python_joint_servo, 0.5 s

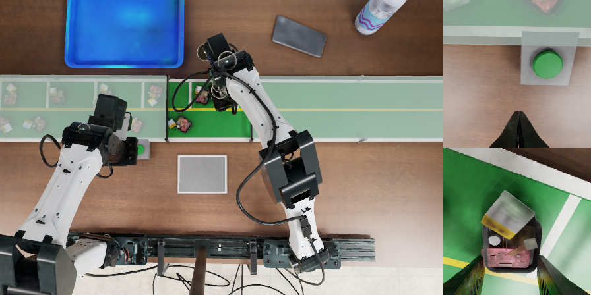R joints 26 134 108 -66 0 6, 404 -54 47, -2 -1 -100, 33 -95 1, 38. L joints -9 88 56 -59 -1 -10, 244 213 91, -3 0 -100, 2 -100 0, 0. Camera 157 -17 998, 12 -2 -99, 2 -100 2
right.servo_j([0.448, 2.331, 1.889, -1.147, -0.006, 0.102])
right.gripper.move(0.038)
left.servo_j([-0.149, 1.535, 0.976, -1.033, -0.011, -0.180])
left.gripper.move(0.000)

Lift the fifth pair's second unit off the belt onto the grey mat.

right.servo_j([0.529, 2.104, 1.708, -1.153, -0.001, 0.029])
right.gripper.move(0.027)
